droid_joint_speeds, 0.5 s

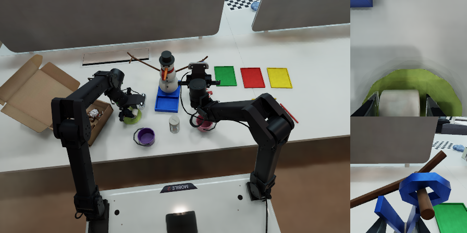R joints 32 106 55 43 43 1, 483 -148 164, 97 -20 -14, -19 -98 9, 30. L joints -12 123 97 -61 19 90, 399 160 22, -7 -33 -94, -98 21 0, 46. Camera -101 5 824, 49 -3 -87, -11 -99 -2

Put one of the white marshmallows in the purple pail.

[0.01, 0.00, 0.01, -0.03, 0.00, 0.00, 0.46, 0.00, 0.00, -0.01, 0.00, 0.00, -0.01, 0.66]
